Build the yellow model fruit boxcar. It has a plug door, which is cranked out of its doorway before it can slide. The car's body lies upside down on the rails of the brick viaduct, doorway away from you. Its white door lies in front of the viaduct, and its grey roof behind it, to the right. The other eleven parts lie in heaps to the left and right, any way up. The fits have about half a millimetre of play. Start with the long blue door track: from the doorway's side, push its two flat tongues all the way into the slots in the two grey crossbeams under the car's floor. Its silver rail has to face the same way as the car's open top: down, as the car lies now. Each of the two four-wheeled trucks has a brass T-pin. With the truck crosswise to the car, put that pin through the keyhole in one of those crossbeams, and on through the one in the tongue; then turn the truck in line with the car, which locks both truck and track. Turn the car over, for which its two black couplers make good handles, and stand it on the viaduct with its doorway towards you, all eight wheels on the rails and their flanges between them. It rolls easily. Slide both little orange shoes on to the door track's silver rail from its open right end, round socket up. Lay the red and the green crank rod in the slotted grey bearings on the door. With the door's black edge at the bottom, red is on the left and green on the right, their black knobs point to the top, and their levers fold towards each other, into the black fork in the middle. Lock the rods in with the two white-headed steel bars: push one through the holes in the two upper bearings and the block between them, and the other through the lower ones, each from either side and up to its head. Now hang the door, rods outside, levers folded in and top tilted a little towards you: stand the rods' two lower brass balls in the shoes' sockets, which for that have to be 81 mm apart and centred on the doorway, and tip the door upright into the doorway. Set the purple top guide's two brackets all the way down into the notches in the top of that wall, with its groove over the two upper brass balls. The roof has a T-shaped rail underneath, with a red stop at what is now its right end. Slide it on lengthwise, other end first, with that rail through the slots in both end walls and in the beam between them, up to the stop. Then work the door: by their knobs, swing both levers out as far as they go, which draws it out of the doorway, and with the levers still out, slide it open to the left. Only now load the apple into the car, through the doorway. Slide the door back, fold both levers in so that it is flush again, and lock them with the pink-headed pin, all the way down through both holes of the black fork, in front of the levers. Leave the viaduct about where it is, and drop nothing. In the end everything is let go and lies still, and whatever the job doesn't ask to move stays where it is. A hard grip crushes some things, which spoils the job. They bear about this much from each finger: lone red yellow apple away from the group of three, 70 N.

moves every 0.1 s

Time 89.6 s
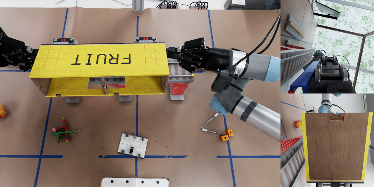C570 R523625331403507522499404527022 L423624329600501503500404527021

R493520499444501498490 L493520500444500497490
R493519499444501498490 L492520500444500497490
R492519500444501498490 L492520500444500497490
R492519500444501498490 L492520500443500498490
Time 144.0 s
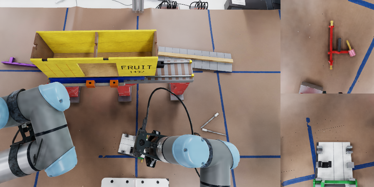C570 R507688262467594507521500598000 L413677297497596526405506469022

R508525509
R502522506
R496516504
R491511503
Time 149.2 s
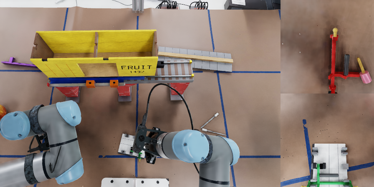C570 R506686265467594507521500598000 L415697294498596528405507469005

hold
hold
hold
hold
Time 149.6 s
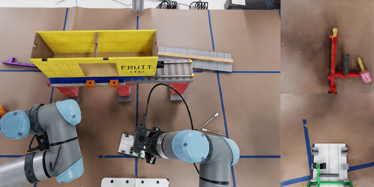C570 R506686265467594507521500598000 L415697295498596527405507469005

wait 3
R502503502500497504500 L500500501
R505506505501495508500 L500499503
R514511511501488516500 L500497507
R521516517502483524500 L500496510
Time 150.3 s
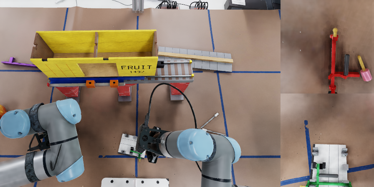C570 R507688266461592506516501599000 L415697296498596527405507469005

R524515517502482524500 L500492509
R525513516503483523500 L500488508
R520509511502488516500 L500485505
R514505507502492510500 L501482503
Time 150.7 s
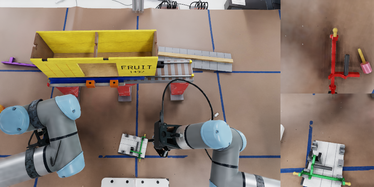C570 R512691269444583501503501600000 L415694298498596527405506469005

R509503504501496506500 L501480501
R505502502501498503500 L501479500
R503501501 L505481498500496497495
R502501501 L509483496499493496495
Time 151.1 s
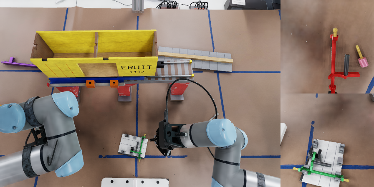C570 R513691270441580500500500600000 L415690298498596527405507468005

R502501501 L525490488495476488495
L540496480492461481495
L557502471486444476495
L570506463482432472495
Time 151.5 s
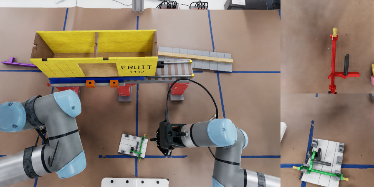C570 R514691270440580500500500600000 L423688294504598522420516442005

L578507456477424472495
L581506452473419473495
L583503449468416476495
L584500446465414479495
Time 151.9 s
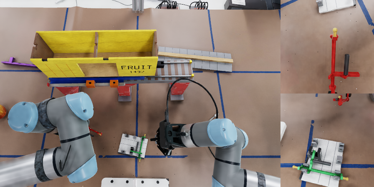C570 R514692270441580500500500600000 L441690284516598509472513405005

L585497442460412483495
L587493439456411486495
L587489435451409491495
L588485432447408495495
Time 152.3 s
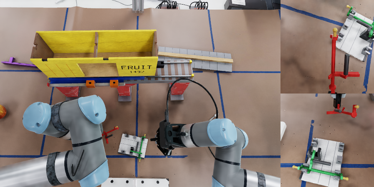C570 R514692270441581500500500600000 L458689272528596495533485407005

L583486434447413499495
L578487435447418502495
L564497446455434503495
L550507457464449504495
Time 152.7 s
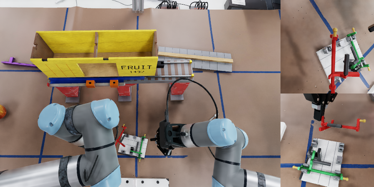C570 R514691270441580500500500600000 L474687260537591480576458450005

L534513470474465503495
L520515482484480502495
L510512490492490501495
L505508494496495501495
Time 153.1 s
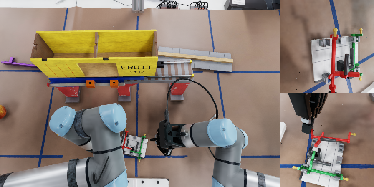C570 R514691270441580500500500600000 L480690255540588473585454476005

L503505496
L502503497
L501501498
hold
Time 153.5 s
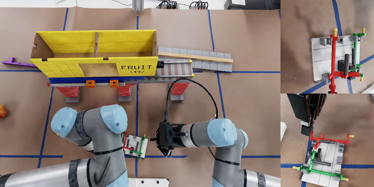C570 R513691270441580500500500600000 L480691254540588473586454478005

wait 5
L500500500499501500495
L500500499498501501495
hold
hold
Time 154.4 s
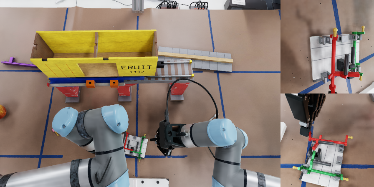C570 R513691270441580500500500600000 L481691253539587472586454478005

hold
hold
hold
hold
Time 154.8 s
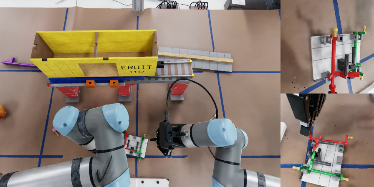C570 R513691270441580500500500600000 L480691254539587471586454478005

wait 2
L500501500
L500503500
L500504500
L500505499501500500495
L499506499
L499507499
L499506499
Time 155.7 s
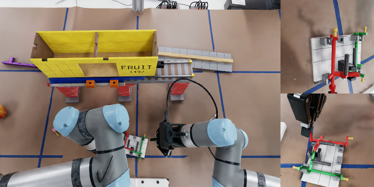C570 R514691270441580500500500600000 L481692254539588472586455477005

L499506500
L500504500
L500503500498500500495
L500502500496500501495
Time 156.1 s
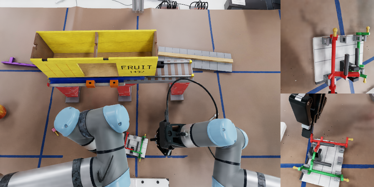C570 R514691270441580500500500600000 L480693254539588472586455478005

L500501500494500501495
L500499501493500501495
L500499501493500501495
L500500501494500501495
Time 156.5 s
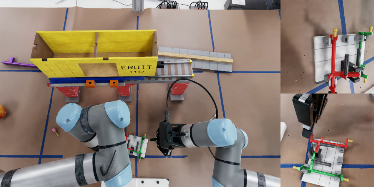C570 R514691270441580500500500600000 L480693254538587467587454480005

L500502500494500501495
L501505500496500501495
L501506500
L501506500
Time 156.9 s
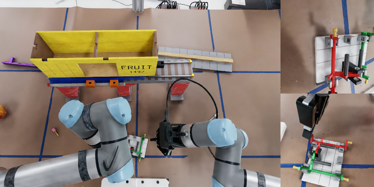C570 R514691270441580500500500600000 L480694254537586464587454481005

L501506500
L500504500
L500502500
hold
